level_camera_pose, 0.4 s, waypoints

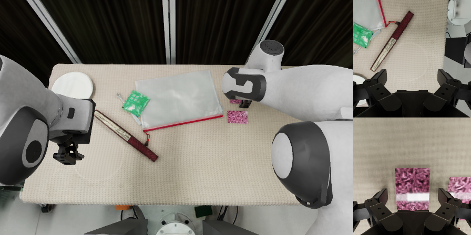R 281 849 425, 0 100 0, -3 0 -100, 85. L -248 566 154, 3 100 0, -1 0 -100, 85. Camera 864, 0 93 36, 100 0 0
R570712356500600500497500400085 L438642289503600500499500400085

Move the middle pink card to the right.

hold
